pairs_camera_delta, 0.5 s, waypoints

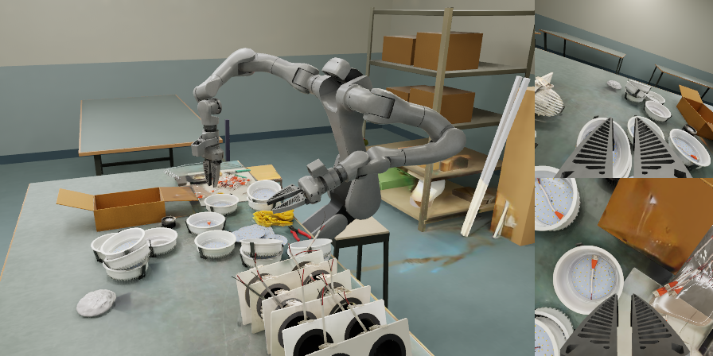R -240 24 2054, 0 94 35, -77 -22 59, 22. L 22 93 1574, -89 42 -18, -41 -58 70, 35. Camera 823, 0 -94 -34

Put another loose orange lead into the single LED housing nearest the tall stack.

R: position x=-17 y=-17 z=+143 rotation rx=-3.5 ry=-9.0 rz=-1.2 grip=+1 | L: position x=+0 y=+0 z=+0 rotation rx=+0.0 ry=+0.0 rz=+0.0 grip=+1
